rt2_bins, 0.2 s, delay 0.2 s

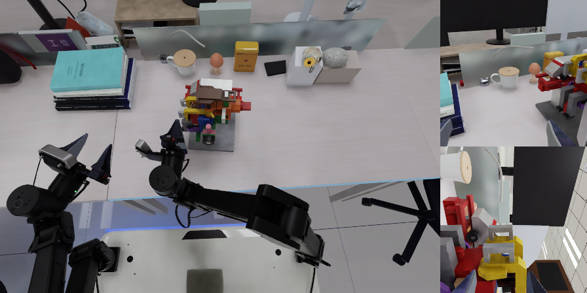R 345 72 208, 100 -10 0, 0 -2 100, 40. L 282 275 247, 90 -43 1, -43 -90 -1, 72. Camera 32 -29 793, 39 -3 -92, -4 -100 1

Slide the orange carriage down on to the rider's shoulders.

0 128 123 134 157 126 130 150 128 127 128 128 128 127 44
